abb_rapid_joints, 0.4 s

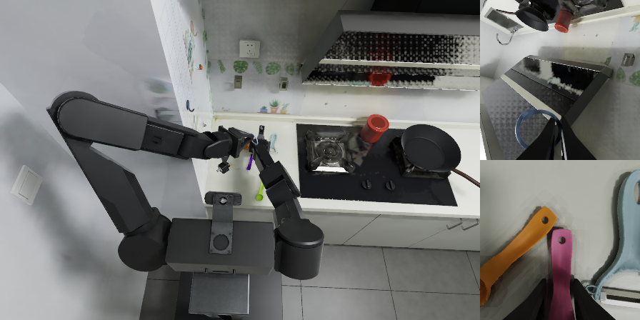R joints -47 0 38 -32 -35 -24 45, 631 -123 13, 46 -4 -89, -8 -100 0, 25. L joints -33 -162 53 129 -14 -10 -20, 336 -61 530, 50 -77 -40, 70 63 -34, 6. Camera -185 -45 1271, 51 1 -86, 5 -100 1
T_ROB_R: MoveAbsJ [-46.5,0.0,38.1,-32.3,-35.0,-24.0,45.1], vmax, fine, tool0;
T_ROB_R: g_MoveTo 25.1;
T_ROB_L: MoveAbsJ [-33.4,-162.2,53.1,128.8,-13.8,-9.9,-19.9], vmax, fine, tool0;
T_ROB_L: g_MoveTo 5.6;

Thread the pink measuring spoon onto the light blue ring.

T_ROB_R: MoveAbsJ [-46.4,0.0,38.0,-32.1,-35.0,-23.9,44.9], vmax, fine, tool0;
T_ROB_R: g_MoveTo 12.3;
T_ROB_L: g_MoveTo 0.0;
